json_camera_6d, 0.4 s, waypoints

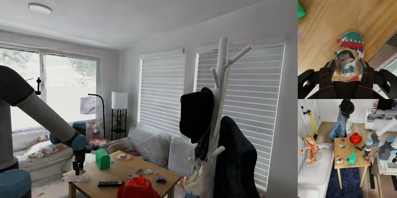R -429 440 985, -5 99 10, 3 10 -99, 48. Camera 608, 5 -99 -10
{"arm": {"position": [-0.429, 0.440, 0.985], "rotation": [0.999, 0.043, 0.033, 0.029, 0.103, -0.994], "gripper": 0.048}}

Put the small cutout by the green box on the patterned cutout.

{"arm": {"position": [-0.446, 0.470, 0.982], "rotation": [0.999, 0.047, 0.022, 0.017, 0.100, -0.995], "gripper": 0.048}}
